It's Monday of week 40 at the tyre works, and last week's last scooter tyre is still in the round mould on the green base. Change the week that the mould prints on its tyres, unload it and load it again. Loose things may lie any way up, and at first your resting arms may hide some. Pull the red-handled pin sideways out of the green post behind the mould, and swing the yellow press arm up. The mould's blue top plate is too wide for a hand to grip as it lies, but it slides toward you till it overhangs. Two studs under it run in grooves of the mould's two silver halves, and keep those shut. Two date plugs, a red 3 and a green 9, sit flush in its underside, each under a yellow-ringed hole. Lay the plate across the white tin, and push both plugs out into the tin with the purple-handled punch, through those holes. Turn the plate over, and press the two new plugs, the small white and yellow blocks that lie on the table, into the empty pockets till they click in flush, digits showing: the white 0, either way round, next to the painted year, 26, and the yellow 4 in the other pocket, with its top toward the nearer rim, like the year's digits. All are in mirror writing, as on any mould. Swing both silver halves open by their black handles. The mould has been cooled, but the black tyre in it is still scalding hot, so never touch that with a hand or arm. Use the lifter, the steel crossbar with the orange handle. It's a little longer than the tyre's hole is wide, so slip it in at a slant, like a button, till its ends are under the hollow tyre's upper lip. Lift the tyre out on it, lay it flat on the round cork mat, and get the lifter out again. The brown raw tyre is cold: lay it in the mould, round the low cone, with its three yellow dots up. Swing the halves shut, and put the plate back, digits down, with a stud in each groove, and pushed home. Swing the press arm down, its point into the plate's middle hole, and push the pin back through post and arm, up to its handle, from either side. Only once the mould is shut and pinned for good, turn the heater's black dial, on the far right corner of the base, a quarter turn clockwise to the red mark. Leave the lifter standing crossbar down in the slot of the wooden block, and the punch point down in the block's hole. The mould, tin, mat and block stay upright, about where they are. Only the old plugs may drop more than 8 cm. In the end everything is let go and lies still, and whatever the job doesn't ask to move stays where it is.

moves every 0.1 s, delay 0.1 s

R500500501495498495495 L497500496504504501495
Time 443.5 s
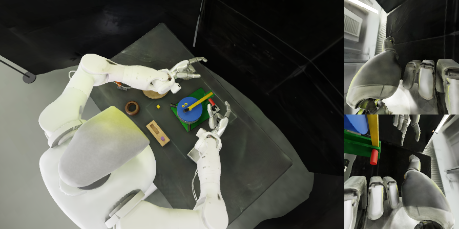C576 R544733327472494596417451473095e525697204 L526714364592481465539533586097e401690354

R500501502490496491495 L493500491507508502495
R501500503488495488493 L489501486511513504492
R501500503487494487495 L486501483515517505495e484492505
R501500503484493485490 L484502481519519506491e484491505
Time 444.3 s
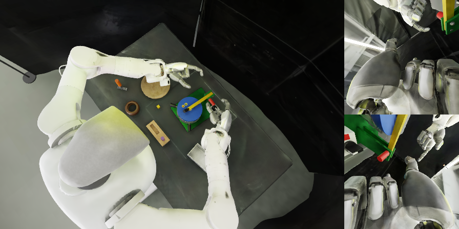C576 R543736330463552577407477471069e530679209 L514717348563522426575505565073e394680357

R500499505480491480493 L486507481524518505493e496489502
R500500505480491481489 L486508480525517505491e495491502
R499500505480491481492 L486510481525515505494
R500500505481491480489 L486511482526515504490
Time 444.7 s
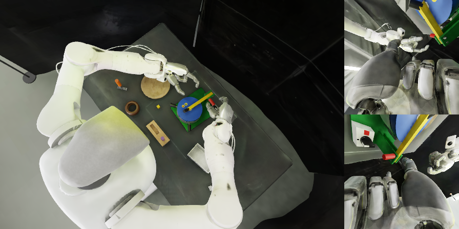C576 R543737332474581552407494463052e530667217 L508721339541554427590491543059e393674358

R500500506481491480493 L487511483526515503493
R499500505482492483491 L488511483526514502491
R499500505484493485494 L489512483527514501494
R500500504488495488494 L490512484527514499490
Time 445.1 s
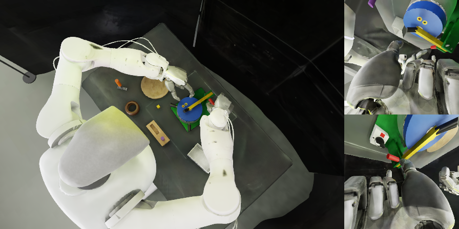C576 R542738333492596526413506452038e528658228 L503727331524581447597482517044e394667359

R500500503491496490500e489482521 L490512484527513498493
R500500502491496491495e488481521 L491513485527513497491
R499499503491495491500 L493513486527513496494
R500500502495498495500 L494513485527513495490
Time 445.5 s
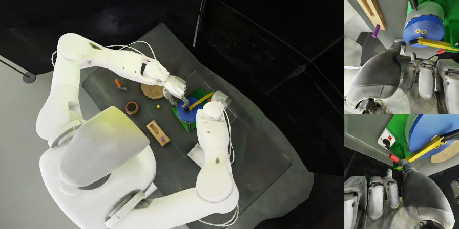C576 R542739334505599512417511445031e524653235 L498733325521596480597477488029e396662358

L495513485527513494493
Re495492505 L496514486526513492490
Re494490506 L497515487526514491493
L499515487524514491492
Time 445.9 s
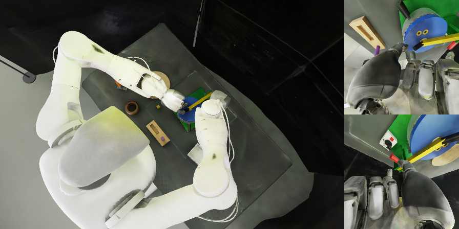C576 R542739334506599511417511445031e522651238 L496740319531594513588476460013e400658358

L501514488522513491500
L502511490517511492500
Re495492505 L502509492514509494500
Re494490507 L501507495510506496495e521485492
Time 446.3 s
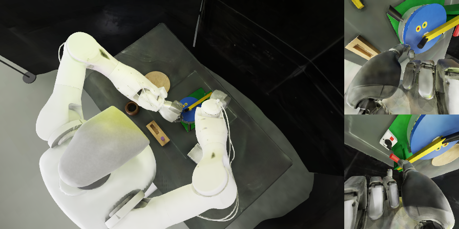C576 R542739334506599511417511445031e521649239 L497745315546583531577481440006e406657356

L501505496507504497495e522481491
L502501498504503498500
hold
hold
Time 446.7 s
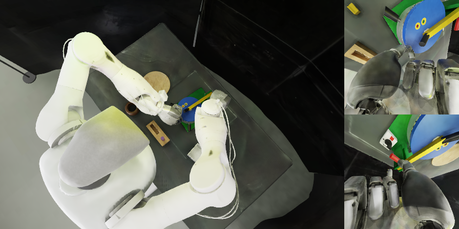C576 R542739334506599511417511445031e520648241 L497746314549580535574482435000e411653354

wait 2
R499507500
R499514501
R499518501
R499519501
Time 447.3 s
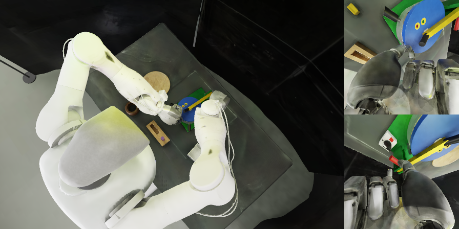C576 R542743335506599511417511445031e520650242 L497746314549580535574482435000e411653354

R499516501501499499500e495504511
R499512500e494500510
R499506503500500500485
R499504504500500500485
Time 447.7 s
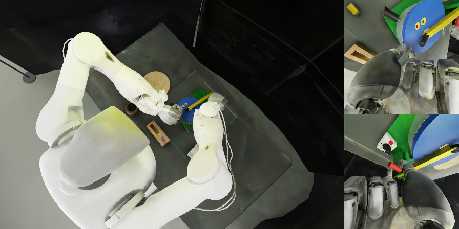C576 R542749335506599512417512445021e519652245 L497746314549580535574482435000e411653354

R499501502500500500495
hold
R499500501500500500485
R499500501500500500485
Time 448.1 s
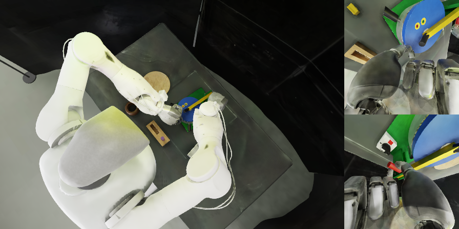C576 R542749336507599512417512445014e518652246 L497746314549580535574482435000e411653354

R499500500500500500488
R499500500500499500488
R500500501500499500488
hold
hold
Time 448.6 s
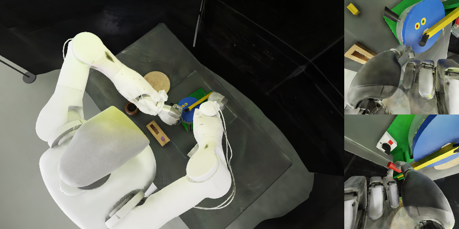C576 R542749336507599512418512445014e519652245 L497746314549580535574482435000e411653354

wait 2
R505500491
R511500482
R516500476
R518500475
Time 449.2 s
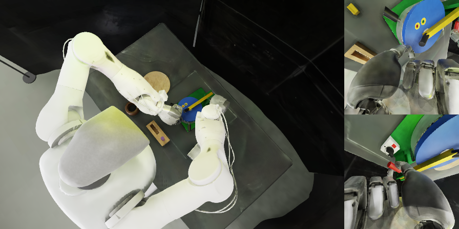C576 R546749330507599512418512444014e520651242 L497746314549580535574482435000e411653354

R521508476499501500490
R523514477e504503494
R529525473497500501490e505511495
R535532470496500501490
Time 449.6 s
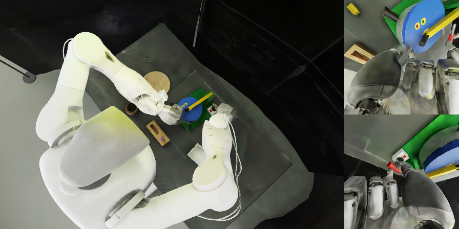C576 R556755320506599510418511444014e523653237 L497746314549580535574482435000e411653354

R534533469497500501490
R532530472497500500490
R525525478
R518521483498500500490
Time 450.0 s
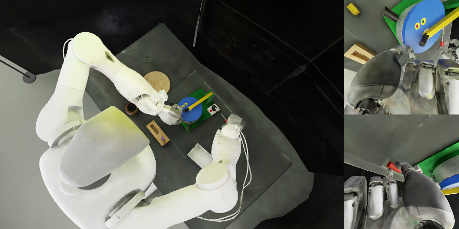C576 R569767308506600506418508444014e526662235 L497746314549580535574482435000e411653354

R511517490
R506515494
R502513497
R501513499
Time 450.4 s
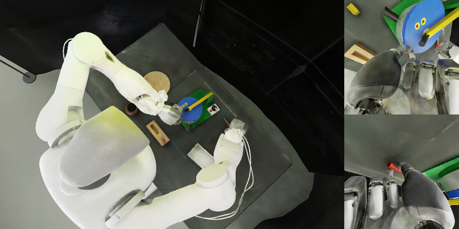C576 R572774305506600505418507444014e526668235 L497746314549580535574482435000e411653354

R500507500
R500502500
R501499499500500500514
R500499498500500500507
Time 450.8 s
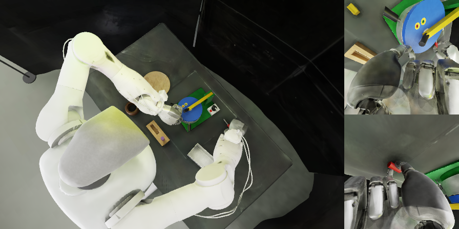C576 R572775305505600505418507444014e526670235 L497746314549580535574482435000e411653354

R501499498500500500512
R502499498499500500507
R501500498499500500508
R501500498500500500505
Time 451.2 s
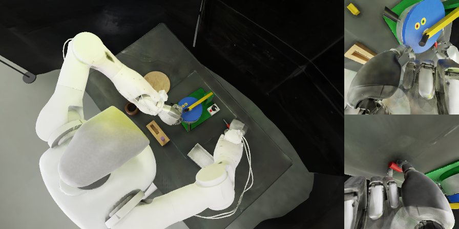C576 R572775305505600504418507443026e526669235 L497746314549580535574482435000e411653354

hold
hold
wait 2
L505506502
L511511505
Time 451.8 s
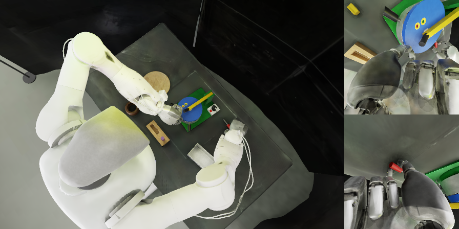C576 R572775304505600505418507443027e526669235 L498747315549580535574482435000e413653353

L513508507e520494491
L514504508e521487489
L513495507
L509489506
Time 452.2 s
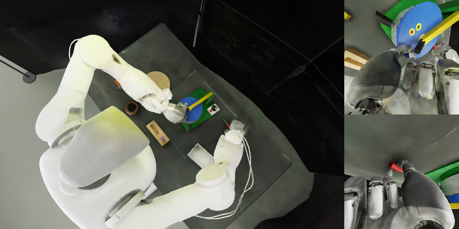C576 R572775304505600505418507443027e526669235 L504749318549580535574482435000e418650351

L505483504e504480493
L504478502e503475491
L506471504
L508467505
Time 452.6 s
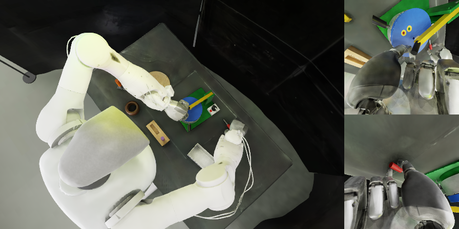C576 R572775304505600505418507443027e526669235 L506740319549580534574483435000e418643348

L511464508
L513463509
L517464512e496481492
L519466513e499484492
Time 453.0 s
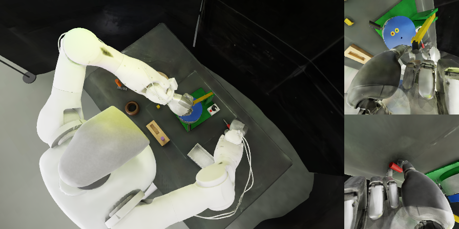C576 R572775304505600505418507443027e526669235 L511725323549580534574482435000e415636347

L521469515
L523472516
L526475518
L527478519
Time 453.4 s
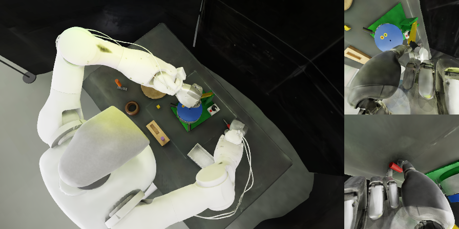C576 R572775304505600505418507443027e526669235 L521713329549580534574482435000e417633344

L528482519
L530485520
L531490520
L532493521
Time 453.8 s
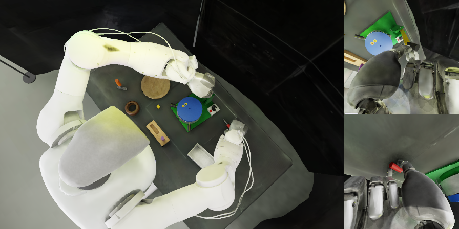C576 R572775304505600505418507443027e526669235 L534706338549580535574482435000e424636342

L529497519
L527500517
L520501512
L513502507
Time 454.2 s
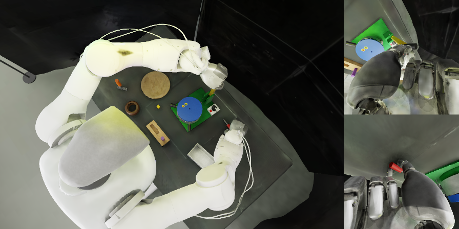C576 R572775304505600505418507443027e526669235 L545705346549580535574482435000e433642339

L506501503
L502501500
hold
hold
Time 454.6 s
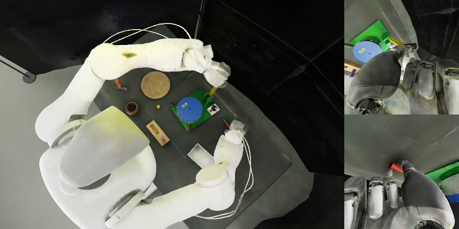C576 R572775304505600505418507443027e526668235 L546705347549580535574483435000e434644338

hold
R500489500 L491500493
R500478500 L482500487
R492468499501502503500 L475507488497493504514
R482463498503503507500 L471516488494487509509
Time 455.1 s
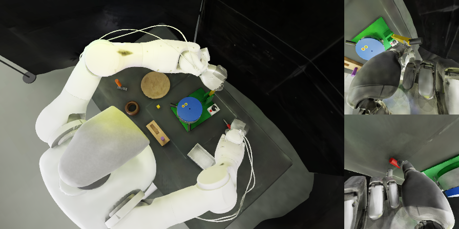C576 R570767304503600505417505444027e527662231 L540707342546582535577483438002e431641340

R465468496506505514500 L475523492491482513516
R450477493507508519500 L479527497488479515511
R445481492508509522500 L481530496488478515518
R446482493509509523500 L481531496488478515513
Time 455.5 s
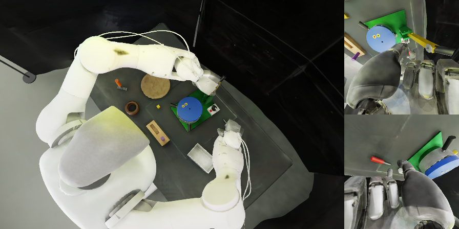C576 R551756302478596516413488453027e528652220 L530718340517594530594493466023e429640341

R448482494509510524500 L480531496488478516519
R451483495510512525500 L480531497488478516513e508511499
R455484497510513525500 L482529497488479515518
R458486498509513525500 L482528497489480515513
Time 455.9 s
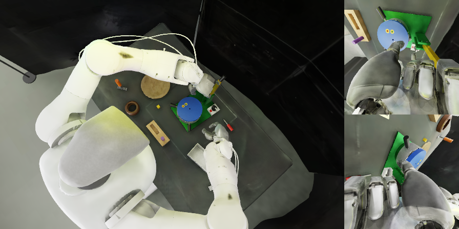C576 R530748300450579535415462464027e530652206 L522730338487598512599513498045e431645341

R461487499509513525500 L484526497491483513514
R464488499508514524500 L487523497492485511509
R467490500507515524500 L493520500494489508508
R469491502507516524500 L498519503496492506505
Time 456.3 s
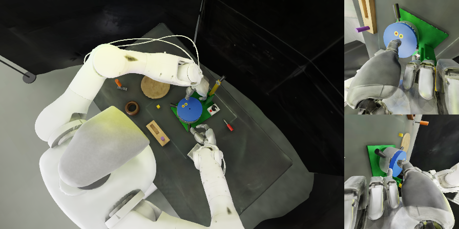C576 R514743300435552556427436475027e530659196 L517740337471595496594530517060e434652341

R472494503505517524505 L502517503498496503500
R474496503504517524505 L504515503
R476499504504517523500 L502513502
R478502506503517523500 L500513500
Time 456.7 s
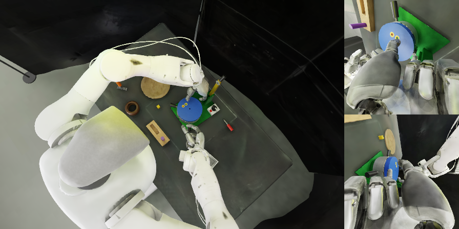C576 R503741302439524575449415486031e530667193 L518747338468595493593532519062e436657340

R479506507501517523500 L500507500
R481509508500518523500
R484515510499517522500
R486519512498516520500
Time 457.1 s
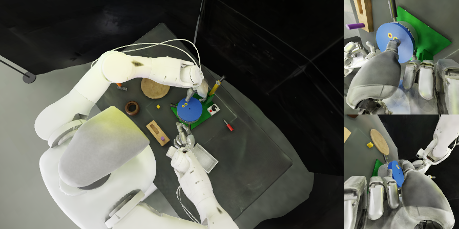C576 R496745305456505590478403495031e529678195 L518748338468595493593533519062e437658340

R489520512497513516500
R492520511497510513500
R495515508498507509500
R496510505499505506500
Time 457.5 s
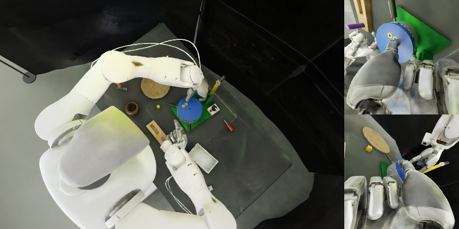C576 R493753310470501595497400501031e528687200 L518748338468595493593533519062e437658340

R498504503499503503500
Re498505497
Re498504496
hold
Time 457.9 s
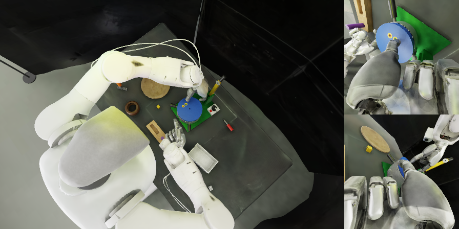C576 R492754310473502596500400502031e527690201 L518748338468595493593533519062e437658340

hold
hold
L497500498
L495500497
L493500496
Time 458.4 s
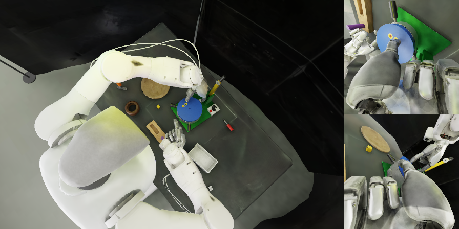C576 R492754310473502596500400502031e527690200 L517748338468595493593533519062e436657341

L492500494
L491500493
L491499493
L491499493
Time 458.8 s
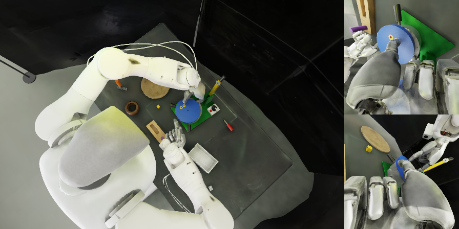C576 R492754310473502596500400502031e527690200 L513748335468595494593533519062e433655343

L490500493
L491500493
L492500494
L495500497
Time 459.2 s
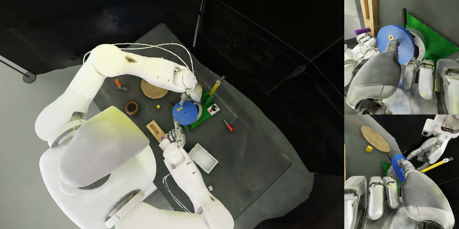C576 R492754310473502596500400502031e527690200 L509748332468595494593533519062e431654344

hold
hold
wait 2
R504499502501499500500 L502491500
R509497505 L504481500
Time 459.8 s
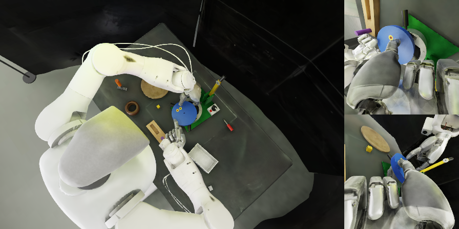C576 R493754311472501596500400501031e527690200 L509747332468595493593532519062e429652345

R508498505500500500489 L496479500499492500495
R504500504500500501489 L488480500499484499495
R502501502500500501495 L482490502499477498488
L479500502499473497491
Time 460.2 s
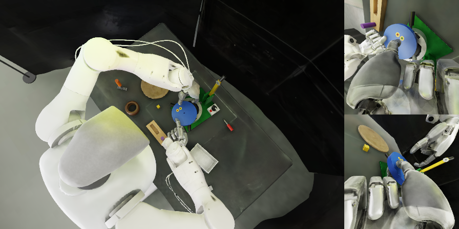C576 R495753312472501596501400501022e528689201 L505740332472595485587531539053e423648348

R500499500500500500479 L477505502499472498487
R500499500500500500478 L477506501499472498491
R500500500500500500485 L479506501500473497489
R500500500500500500485 L480506501500475498493e491488499
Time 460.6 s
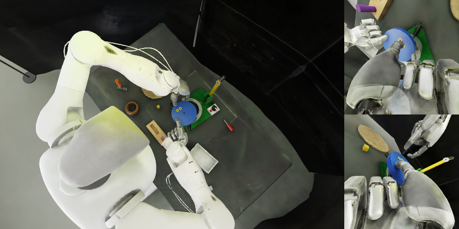C576 R495753312472501596501400501017e528689201 L496742333485596476565528571035e414646351

R500500500500500500485 L484505500499480499492e504475490
L489502501500485498500
L492502501500489499500
L493502501500492499500e507485491
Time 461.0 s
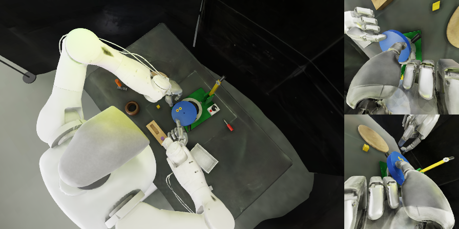C576 R495753312472501596501400501017e528689201 L490744333493596471546529584026e414640349

L496501500500496499500
hold
hold
hold
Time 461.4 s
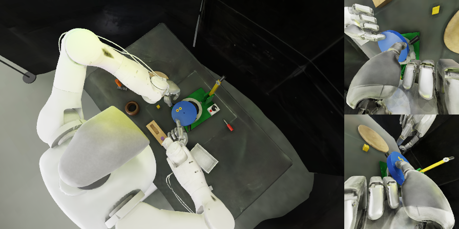C576 R495753312472501596501400501017e528688200 L489744334495596471543528586026e415638348

R500492498
R499483496501499501490
R497485482503495504490
R495490469504492507490
R494491456505489510490
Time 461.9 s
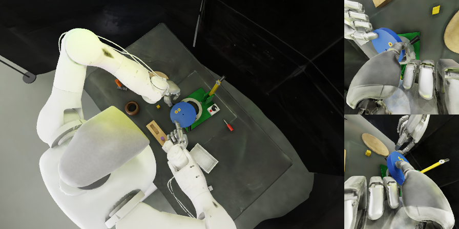C576 R493748305465496594507400498017e527684191 L489744333495596471543528586026e415638348

R493488448507487513490
R495488444506487513490
R495489442506487512490
R503493442504490508490
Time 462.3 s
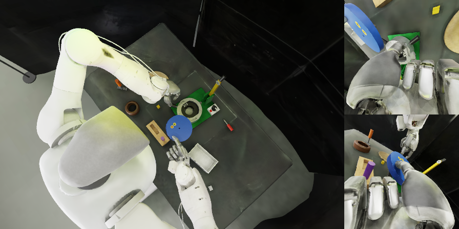C576 R489742282449478583527404491017e520677172 L489744333495596471543528586026e415638348

R511497442503493505490
R525504449499499498490
R536511455496505491490
R541514466495509487490
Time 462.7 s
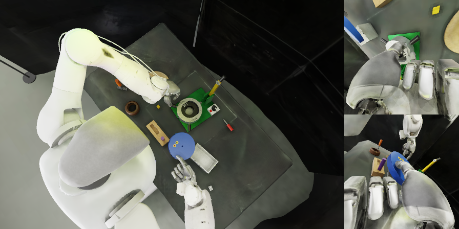C576 R498744260446480582525403493017e510671157 L489744333495596471543528586026e415638348

R543517474493511485490
R537514481494510487490
R530511485495508489490
R521508489497505492490
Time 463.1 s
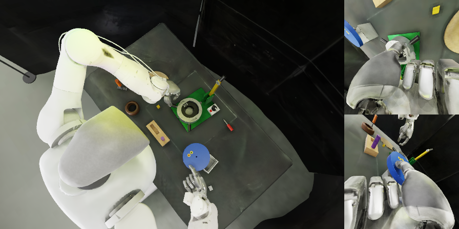C576 R514750251456497590505400499017e504669151 L489744333495596471543528586026e415638348

R514506492498503495490
R507503496499502498490
R502501499
hold
